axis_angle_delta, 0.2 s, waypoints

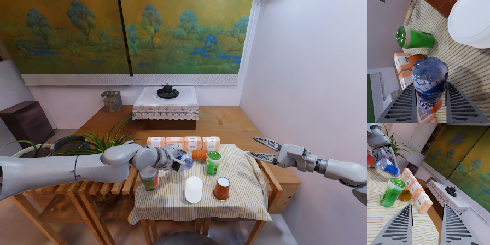R 449 -332 172, 68 71 -18, 66 -49 58, 74. L 433 25 99, 61 -42 -67, -54 39 -75, 69. Base. Camera -120 30 646, 86 -2 -51, -2 -100 1

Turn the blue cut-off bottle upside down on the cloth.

right position: 0.0 0.0 0.0; gripper: 7.5
left position: 0.3 -0.4 0.4; rotation: -0.75 0.33 0.57 15.0; gripper: 6.5
base: 0.0 0.0 0.0
